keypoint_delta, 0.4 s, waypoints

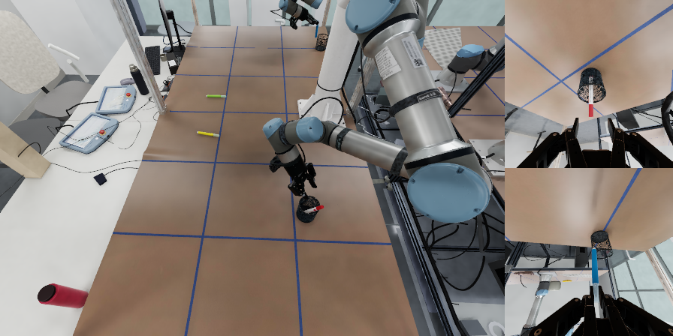R 454 760 1827, 85 48 22, -21 -7 98, 14. L 217 799 450, 51 77 -39, 61 0 79, 60. Camera 989, -1 81 58, 100 1 0

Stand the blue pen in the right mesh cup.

R546508565513464509518469482 L500500500503500504497500496
